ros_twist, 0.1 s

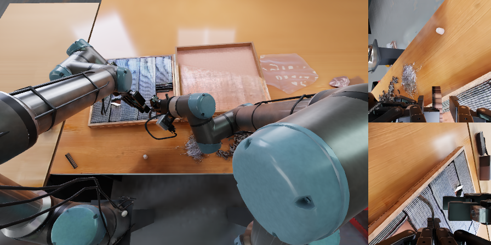R 428 154 98, 37 60 -71, 37 60 70, 3. L 416 191 114, -37 -60 -71, 37 60 -71, 42. Camera 48 24 787, 42 1 -91, -1 -100 -2

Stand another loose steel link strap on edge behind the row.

right_twist: {linear: {x: 0.000, y: 0.000, z: 0.000}, angular: {x: 0.00, y: 0.00, z: 0.00}}
right_gripper: {position: 0.000}
left_twist: {linear: {x: 0.002, y: 0.006, z: 0.006}, angular: {x: 0.00, y: 0.00, z: 0.00}}
left_gripper: {position: 0.042}
